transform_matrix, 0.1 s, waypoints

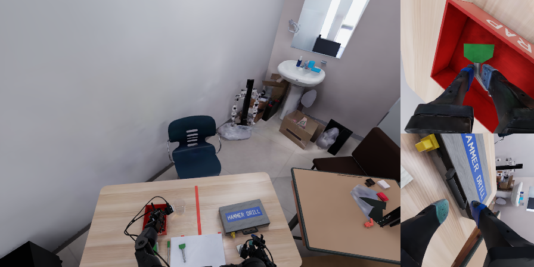R 223 -262 113, 83 5 -55, 55 -24 80, 29. L 418 257 42, 47 12 -88, -79 -39 -48, 10. Camera -103 26 1256, 70 -5 -71, -8 -100 -1
right matrix: 0.089 0.548 0.832 0.223 0.970 -0.238 0.053 -0.262 0.227 0.802 -0.553 0.113; gripper: 0.029
left matrix: 0.403 -0.786 0.468 0.418 -0.911 -0.395 0.122 0.257 0.089 -0.475 -0.875 0.042; gripper: 0.010

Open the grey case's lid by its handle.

right matrix: -0.069 0.568 0.820 0.222 0.997 0.012 0.076 -0.282 0.033 0.823 -0.567 0.098
left matrix: 0.402 -0.784 0.474 0.420 -0.911 -0.396 0.117 0.257 0.096 -0.479 -0.873 0.042; gripper: 0.000
